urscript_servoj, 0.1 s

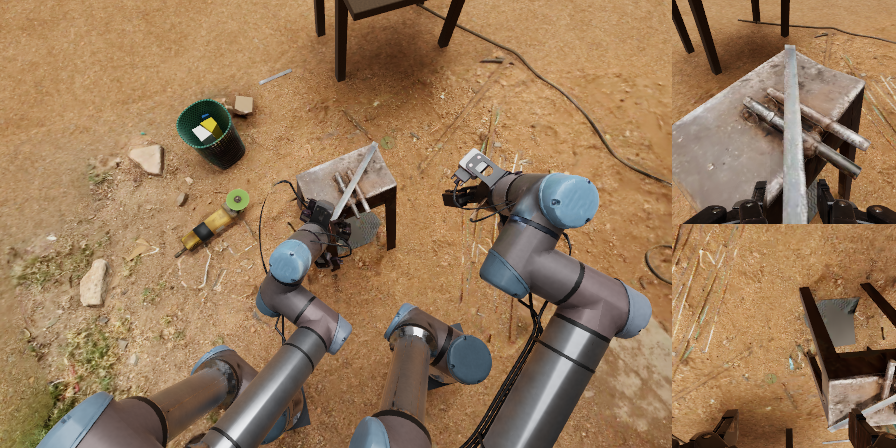R joints 46 -127 111 -95 -71 -42, 370 -314 208, 48 -1 -88, -3 100 -2, 88. L joints 39 -101 133 -164 -83 173, 442 -27 30, 50 -43 -75, -65 -76 0, 43. Camera 128 50 930, 31 -8 -95, -25 -97 0
servoj([0.8003, -2.2197, 1.9327, -1.6496, -1.2435, -0.7349]) # right
rq_move(0) # right
servoj([0.6746, -1.7589, 2.3274, -2.8694, -1.4479, 3.0134]) # left
rq_move(129) # left

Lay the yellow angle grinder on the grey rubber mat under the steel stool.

servoj([0.6646, -1.8329, 2.3276, -2.7945, -1.4413, 3.0057]) # left
rq_move(10) # left
